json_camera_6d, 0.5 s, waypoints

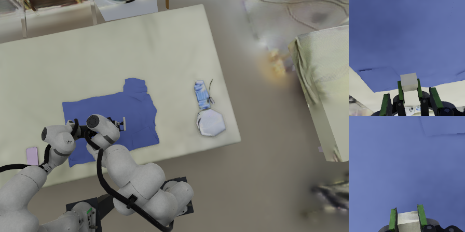R -402 88 1345, 1 18 98, 22 96 -17, 28. L -463 95 1299, 56 1 83, -22 -96 16, 53. Camera 1449, 0 -17 -98
{"right": {"position": [-0.402, 0.088, 1.345], "rotation": [0.976, -0.216, 0.030, 0.218, 0.960, -0.175], "gripper": 0.028}, "left": {"position": [-0.463, 0.095, 1.299], "rotation": [-0.800, 0.273, 0.535, -0.219, -0.962, 0.163], "gripper": 0.053}}

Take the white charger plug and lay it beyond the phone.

{"right": {"position": [-0.402, 0.088, 1.345], "rotation": [0.976, -0.216, 0.029, 0.218, 0.960, -0.175], "gripper": 0.015}, "left": {"position": [-0.441, 0.095, 1.333], "rotation": [-0.792, 0.288, 0.537, -0.229, -0.957, 0.176], "gripper": 0.053}}
